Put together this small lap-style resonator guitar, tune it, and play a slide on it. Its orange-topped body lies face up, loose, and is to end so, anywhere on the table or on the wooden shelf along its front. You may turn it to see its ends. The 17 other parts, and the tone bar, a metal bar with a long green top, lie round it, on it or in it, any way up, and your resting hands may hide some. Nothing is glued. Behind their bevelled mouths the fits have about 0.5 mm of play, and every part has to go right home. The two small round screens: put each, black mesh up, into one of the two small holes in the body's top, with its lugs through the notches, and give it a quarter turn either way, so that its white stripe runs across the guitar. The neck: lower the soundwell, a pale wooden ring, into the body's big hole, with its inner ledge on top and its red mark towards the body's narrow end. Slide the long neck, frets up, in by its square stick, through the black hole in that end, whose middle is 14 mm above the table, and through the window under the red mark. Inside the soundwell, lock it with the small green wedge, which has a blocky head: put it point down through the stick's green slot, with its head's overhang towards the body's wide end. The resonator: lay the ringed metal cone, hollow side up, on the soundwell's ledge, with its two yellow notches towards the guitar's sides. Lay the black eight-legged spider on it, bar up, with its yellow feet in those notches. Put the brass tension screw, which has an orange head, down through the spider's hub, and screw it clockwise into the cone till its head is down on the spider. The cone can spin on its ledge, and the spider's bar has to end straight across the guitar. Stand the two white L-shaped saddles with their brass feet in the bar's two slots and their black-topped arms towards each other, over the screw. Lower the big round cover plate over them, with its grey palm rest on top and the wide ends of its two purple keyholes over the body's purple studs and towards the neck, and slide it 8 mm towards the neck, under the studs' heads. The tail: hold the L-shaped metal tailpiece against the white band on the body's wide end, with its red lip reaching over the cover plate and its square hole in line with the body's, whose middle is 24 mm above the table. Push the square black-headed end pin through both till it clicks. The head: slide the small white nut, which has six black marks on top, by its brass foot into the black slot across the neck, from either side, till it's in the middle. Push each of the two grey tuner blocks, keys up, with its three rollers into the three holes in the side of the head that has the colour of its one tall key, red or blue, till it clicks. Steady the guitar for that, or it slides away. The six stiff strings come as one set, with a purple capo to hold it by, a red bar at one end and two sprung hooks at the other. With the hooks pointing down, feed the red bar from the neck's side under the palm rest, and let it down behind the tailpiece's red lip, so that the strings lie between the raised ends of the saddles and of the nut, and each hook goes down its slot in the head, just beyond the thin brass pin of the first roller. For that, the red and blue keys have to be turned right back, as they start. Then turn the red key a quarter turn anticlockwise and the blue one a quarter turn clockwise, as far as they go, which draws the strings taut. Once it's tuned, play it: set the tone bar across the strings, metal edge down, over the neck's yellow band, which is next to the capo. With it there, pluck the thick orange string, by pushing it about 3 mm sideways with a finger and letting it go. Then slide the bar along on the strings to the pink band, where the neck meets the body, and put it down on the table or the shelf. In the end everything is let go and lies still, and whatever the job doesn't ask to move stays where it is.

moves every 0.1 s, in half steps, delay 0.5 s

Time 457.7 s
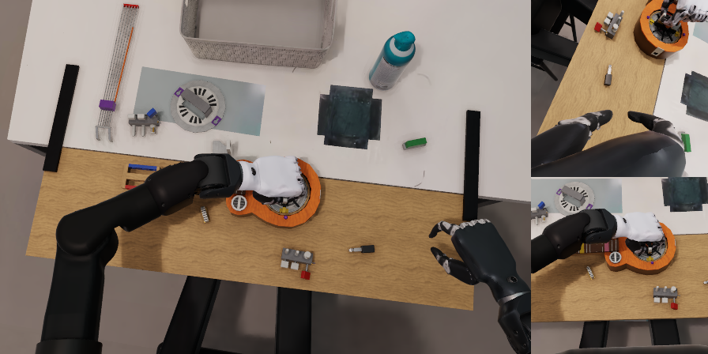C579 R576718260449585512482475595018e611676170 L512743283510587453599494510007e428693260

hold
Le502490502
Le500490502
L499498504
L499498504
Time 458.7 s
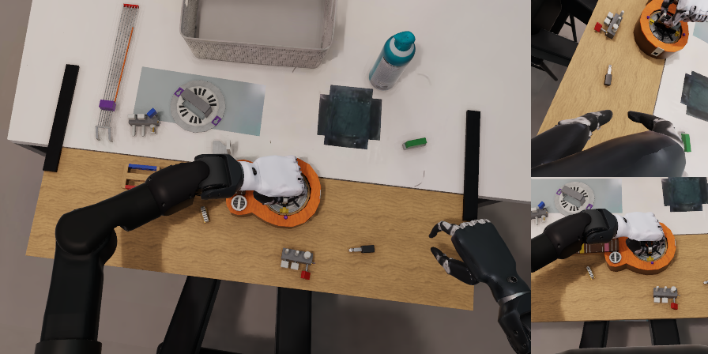C579 R576718260449585512482475595018e611676170 L512743283510587452599495512007e428692260

hold
L500502498
L503504494500502500496
L501506494
L501508494
L501506496
L501504496
L501504496
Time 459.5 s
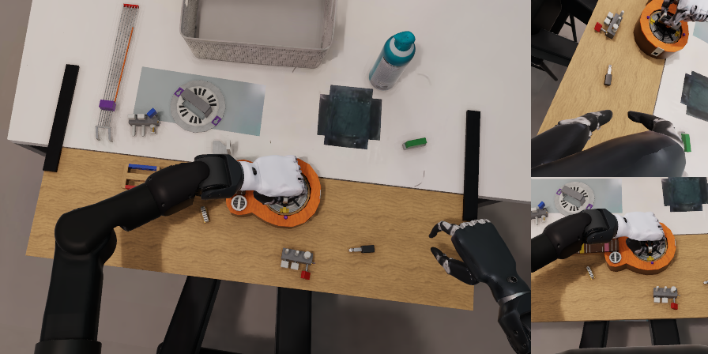C579 R576718260449585512482475595018e611676170 L512743283511587452599495513007e428692260

L501504496
L501504496
L501504496
L501502496
L502502498
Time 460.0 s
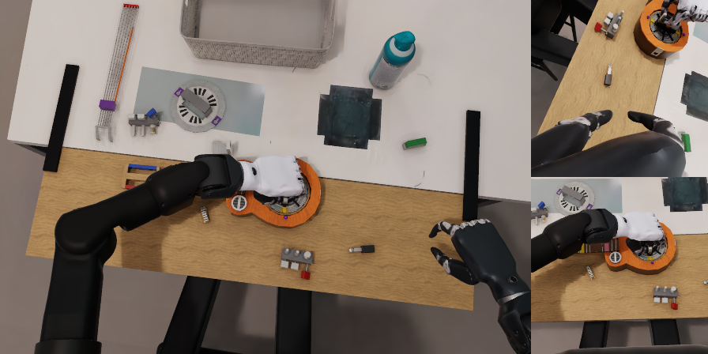C579 R576718260449585512482475595018e611676170 L512743283511587452599495512007e428692260

hold
hold
L501500496500500500514
L501500496500500500511
L501500496500500500506
L501498496
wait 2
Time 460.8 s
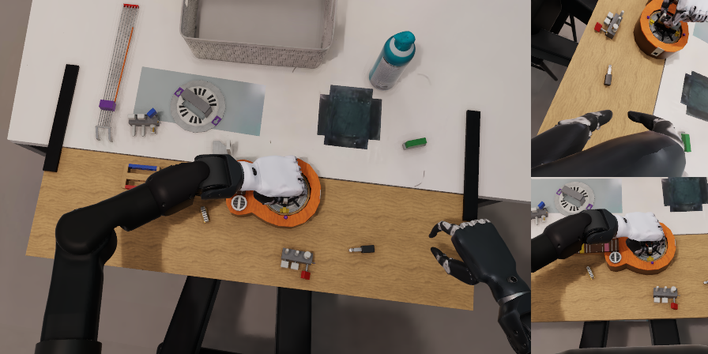C579 R576718260449585512482475595018e611676170 L512743283510587452599495512007e428692260

hold
hold
hold
hold
L500498500500500500507
L500498500500500500507
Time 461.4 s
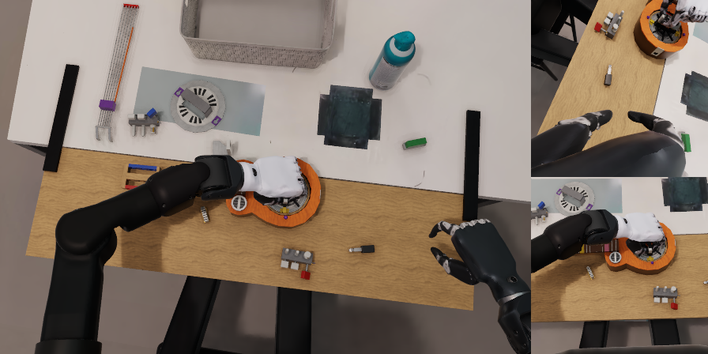C579 R576718260449585512482475595018e611676170 L512744283510587452599495512010e428692260

L500500500500500500505
hold
hold
hold
L501492504
L499484504
